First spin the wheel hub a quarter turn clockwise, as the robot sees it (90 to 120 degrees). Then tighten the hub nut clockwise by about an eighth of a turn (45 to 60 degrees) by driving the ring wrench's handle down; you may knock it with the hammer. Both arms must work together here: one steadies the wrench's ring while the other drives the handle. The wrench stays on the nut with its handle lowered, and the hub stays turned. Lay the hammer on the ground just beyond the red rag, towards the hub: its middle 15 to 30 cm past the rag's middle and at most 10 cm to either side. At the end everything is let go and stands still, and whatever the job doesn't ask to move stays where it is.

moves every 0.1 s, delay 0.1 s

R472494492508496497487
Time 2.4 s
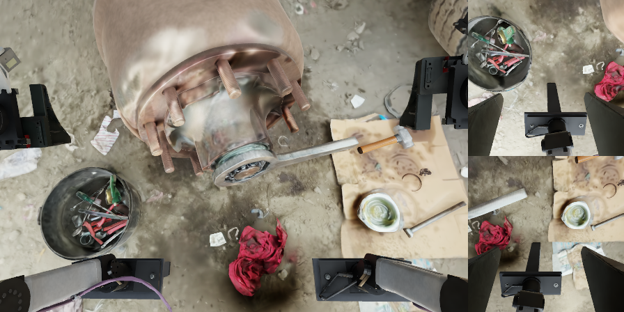C570 R579601309499588548600501500087 L402602306499589546600501500087

R444488485516491495487
R424479476523489494493
R425472471526492494500
R431476474526497495500
R435481480525500494500
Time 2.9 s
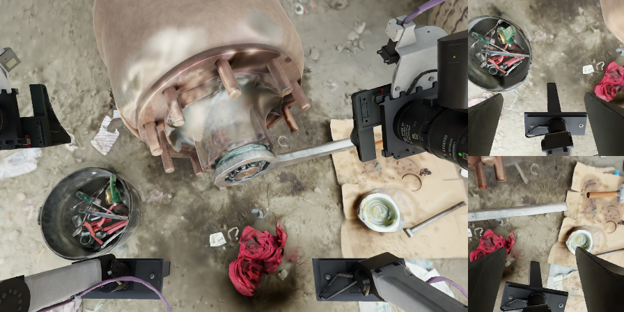C570 R549596301489575565596491526074 L402602306499589546600501500087

R438481484526502494500
R439477486528503495500
R437479493530503496500
R434480497531501496500
R438487504529500495500
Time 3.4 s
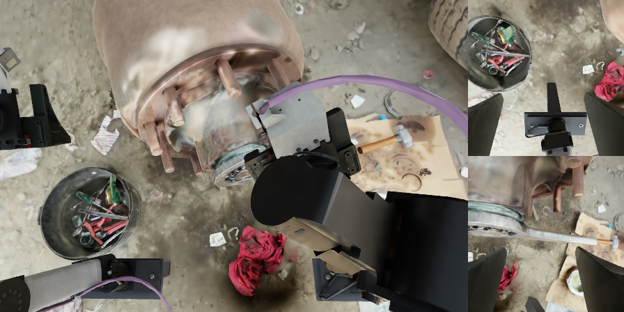C570 R514591292481552583590475537074 L402602306499589546600501500087

R443495508527498492500
R448504513525496488500
R449510513524494483500
R458511513521495480500
R464511512518495478500
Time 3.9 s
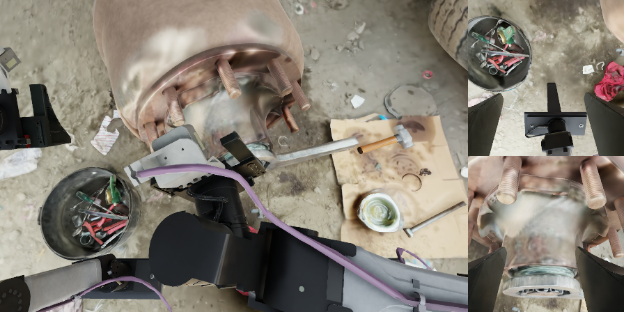C570 R483590297473519594589468532074 L402602306499589546600501500087

R481507507511497481500
R495503502506498485500
R501499500503499492500
R501497499502500497500
R500497499
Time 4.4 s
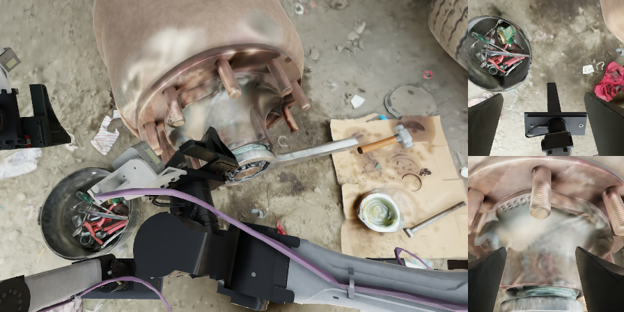C570 R476593299472513595581450531074 L402602306499589546600501500087

R500497499
R500498499
hold
hold
hold
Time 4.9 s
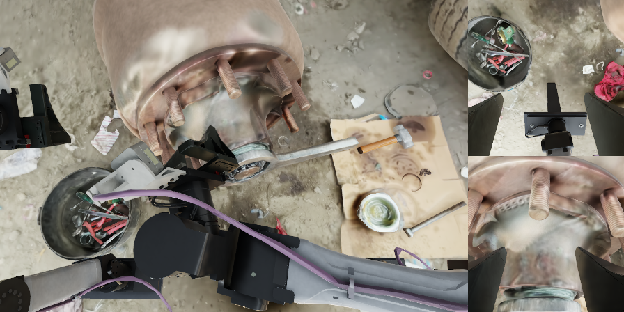C570 R476592299472513595580449530074 L402602306499589546600501500087

hold
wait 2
R492495509
R484489517499499502500
R480488527
R482488534500499503500
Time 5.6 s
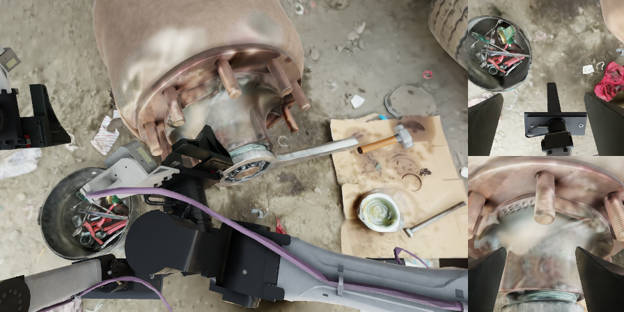C570 R473593302474513596580448529074 L402602306499589546600501500087

R485489535500498503500
R484490534500497503500
R484489528500496503500
R486488523500496503500
R489488514501496503500
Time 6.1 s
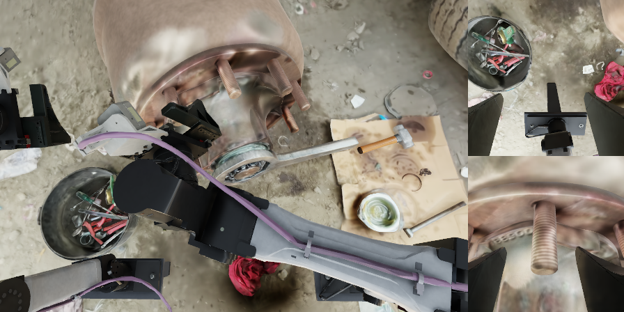C570 R469593314475514596581449529074 L402602306499589546600501500087

R492488509501497503500
R494488506501497503500
R495489505501498503500
R496489505500498503500
R496489505500498503500
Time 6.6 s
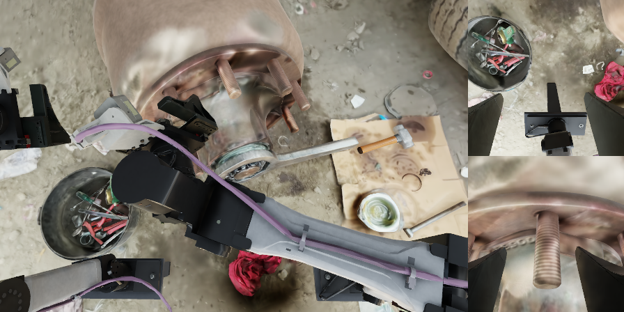C570 R468592315473514595581449530074 L402602306499589546600501500087

R497491504
R498496503
hold
hold
hold
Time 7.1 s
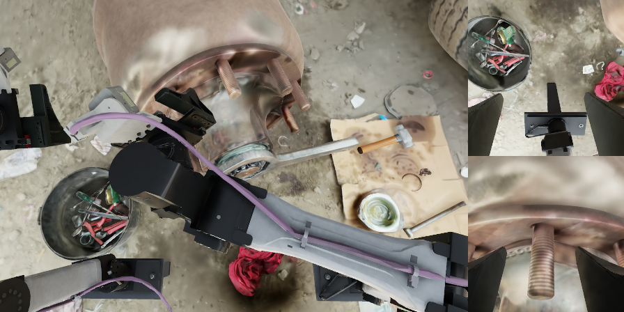C570 R467590317471513595581450531074 L402602306499589546600501500087

hold
hold
R500500500501501500460
R499501499501501499460
R500501499501500499460
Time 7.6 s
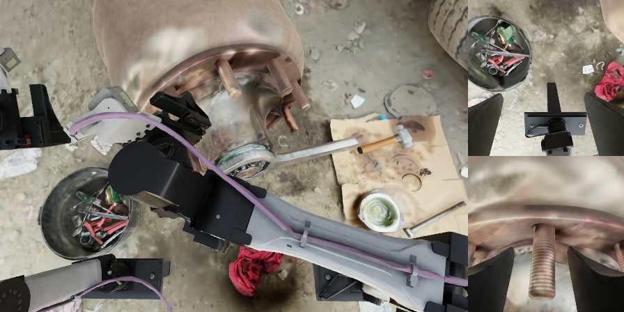C570 R467590317471513595581450531035 L402602306499589546600501500087

R500500499500500499465
R508495502498500506473
R516491505495500513480
R524488507493500519480
R532485510492501525480
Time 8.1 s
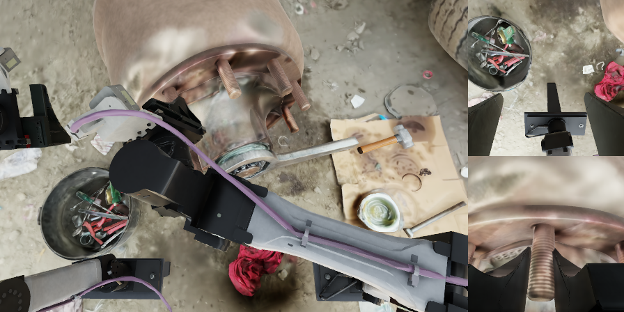C570 R467590317470515594581452534021 L402602306499589546600501500087

R540483513492504528490
R549481516492506529490
R557480518492508528478
R563481520492510527477
R569482522492513526476
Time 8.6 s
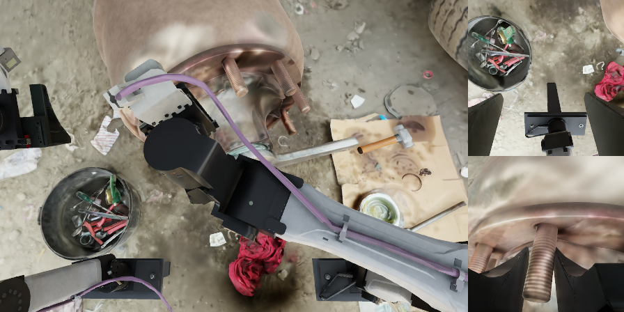C570 R470589318455517588587487547026 L402602306499589546600501500087

R574485523492515524475
R576489524493516523475
R576494524492516522490
R574501524492516520490
R571506523492516518490
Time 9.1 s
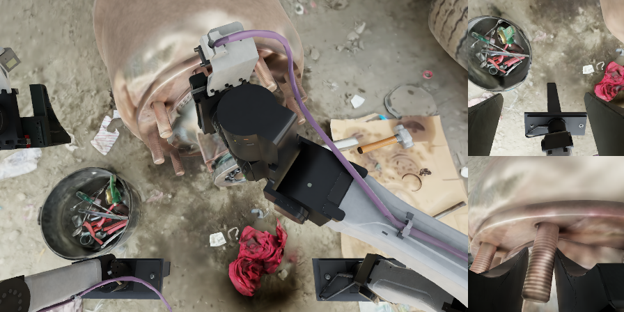C570 R484586323450513586586524546026 L402602306499589546600501500087

R566512521492516516490
R561516520492514515490
R554520517493512515490
R548523515493510516478
R542525513493507516479
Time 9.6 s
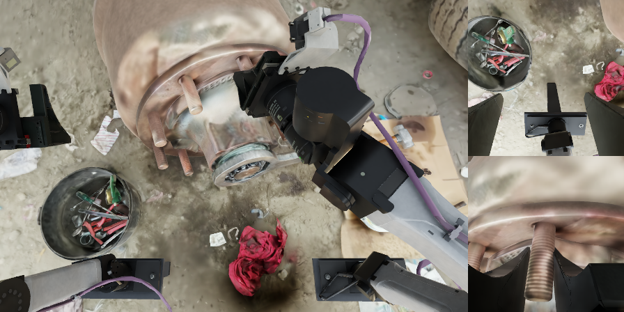C570 R500588328455511589580550534022 L402602306499589546600501500087

R537527511492506516479
R534529510492505516490
R531531509491504516490
R529533508491504517490
R529536508490504518490
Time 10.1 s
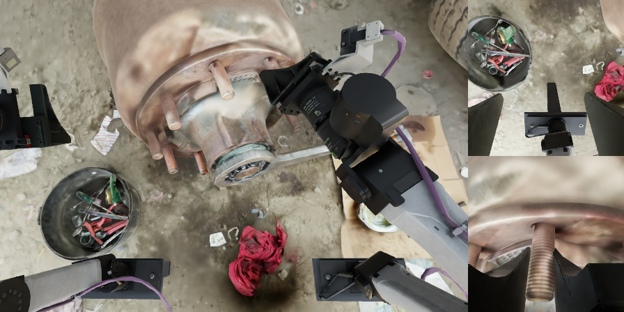C570 R512595332454507589562573526022 L402602306499589546600501500087

R528539507489504518490
R527542507488504519490
R525545507487504520490
R524548506486504520490
R521550505486504520490
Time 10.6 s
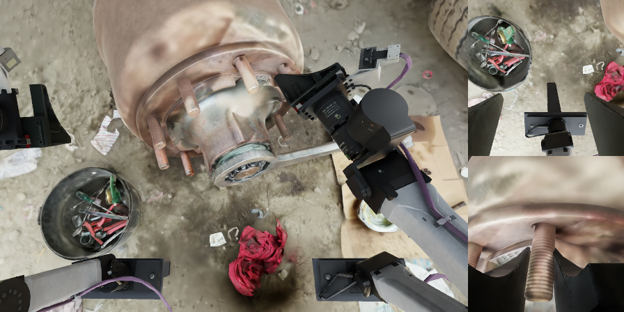C570 R518602335453501588543588521022 L402602306499589546600501500087

R519552504485503520490
R516554503485503520490
R514555502484503520490
R510547501486502513490
R506538500489502506490
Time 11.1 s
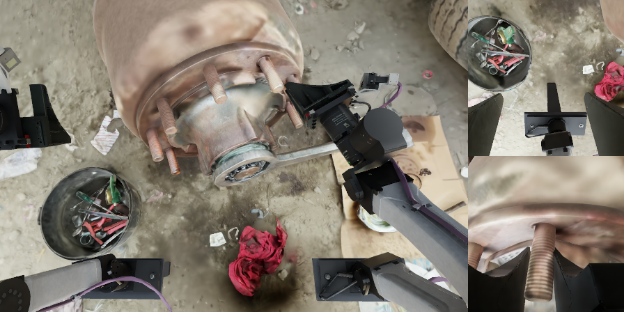C570 R524613337455497589514599510022 L402602306499589546600501500087

R503528498492502501490
R502520498495502499490
R501508497499502495490
R499498497502501492490
R498490496505501489490
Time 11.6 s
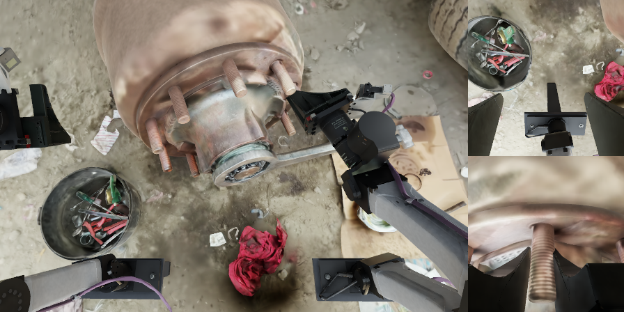C570 R525620337456505590512599501021 L402602306499589546600501500087

R496483496507500486490
R496482496508500489490
R497482496508499492490
R497482496507499494490
R497483496507499495490
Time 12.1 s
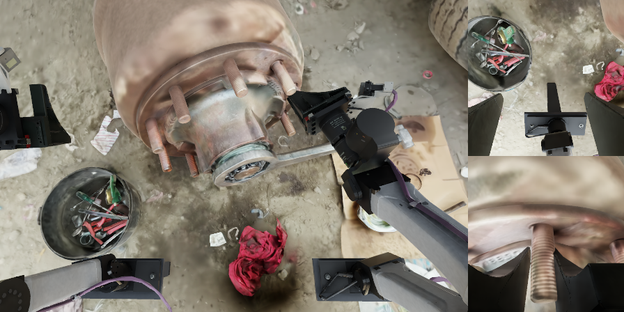C570 R525620337458508591521598501022 L402602306499589546600501500087

R497483496507498496490
R497484496506498496490
R497486496505498497490
R498486496505498498490
R498488496504498499490
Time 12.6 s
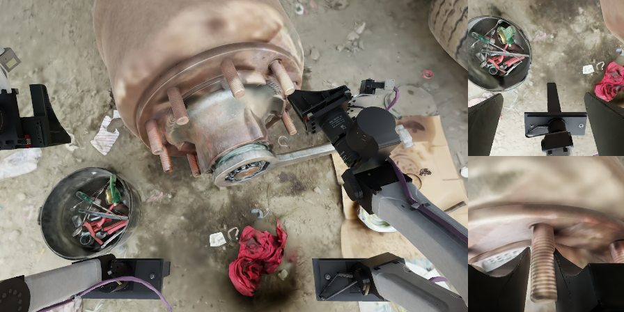C570 R525619337459508591525597503021 L402602306499589546600501500087

R498490497503498501490
R498492497502499502490
R499493497502499502490
R499494497501499503490
R499495497501499503490
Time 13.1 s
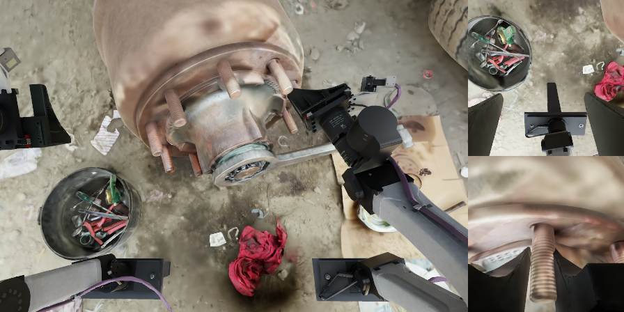C570 R525618337458507591527596505021 L402602306499589546600501500087

R499495497501499503490
R499495497501499503490
R499495497501499503490
R499495497501499503490
R499495497501499503490
R499495497501499503490
R499495497501499503490
R499495497501499503490
R499497499500499502540 L510503481502498495460
R500500500500500500540 L520506461504495490460
R506501484500500500533 L530504447508493486460
R512508470 L535498445511492483460
R517515458495501501500 L542501451511492480461
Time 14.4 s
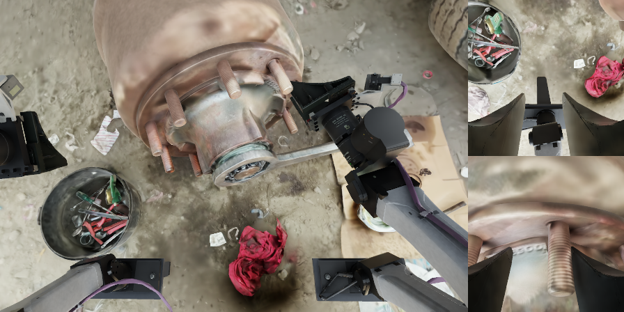C570 R526612332458503591529595510063 L409605290504587550599492506019

R520520455494501502500 L548507458509492478481
R525527466493503494500 L560512469508491476500
R528534477491505486500 L570513476508490475500
R533547494489509476500 L572513485506485475500
R535554505488511469500 L565517497502477475500
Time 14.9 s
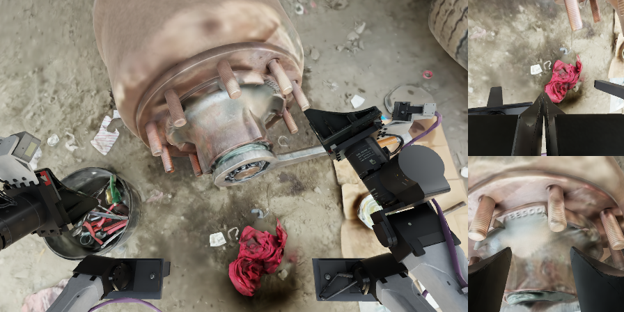C570 R534613318460508591537592508063 L433609275527575561594467498000

R539553512489512465500 L559517509502470477500
R544545515491514463500 L555515515504468478500
R547540517493515461500 L557513518506469478500
R549541517492516460500 L559515519507472479500
R551543516491517460500 L557515518507475481500
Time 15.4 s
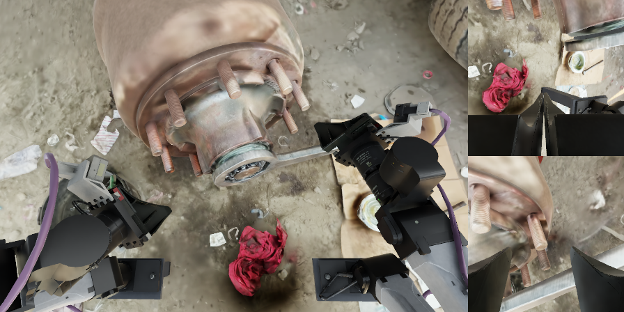C570 R546629319478532592574567494063 L464616274538563567580440511000

R552544514490517460500 L553515518508479482500
R540533509492514471500 L541512520507483485500
R528522505494511483500 L530511520506486489500
R517515502496508492500 L513505514504491494500
R511514502497506497500 L503502507503494498500
